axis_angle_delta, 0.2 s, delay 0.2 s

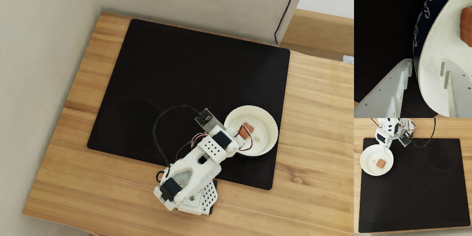R 106 -74 45, 29 -22 -93, 74 -56 37, 18. Camera -197 1 853, 38 8 -92, 22 -98 0

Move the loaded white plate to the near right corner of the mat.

position: -0.4 0.3 2.1; rotation: 0.56 0.83 -0.02 4.7; gripper: 2.3
